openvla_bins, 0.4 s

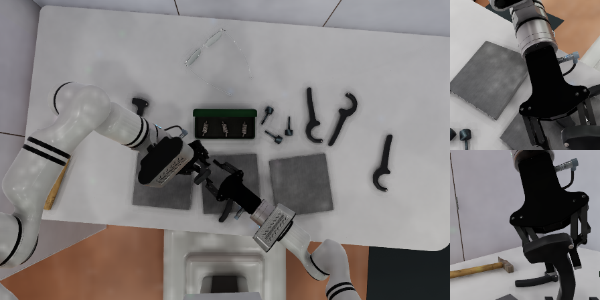R -32 50 773, -77 -62 16, 64 -76 14, 37. L -53 34 733, 50 32 80, -73 66 20, 19. Camera 868, 0 -6 -100

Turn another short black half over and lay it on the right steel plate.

121 122 128 128 128 128 149 128 128 128 128 128 128 0
